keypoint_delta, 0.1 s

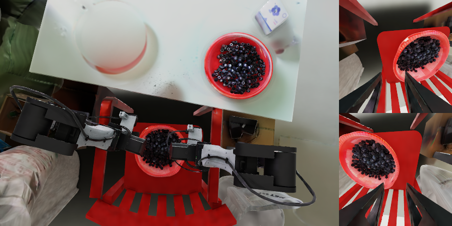R 100 945 -56, -11 99 -3, 99 11 -7, 47. L -138 950 -7, 14 99 -3, 98 -15 -12, 46. Camera 846, 2 99 11, 100 -2 0

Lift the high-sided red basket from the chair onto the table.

R496518495506501509497500507 L507514486497499505506499500
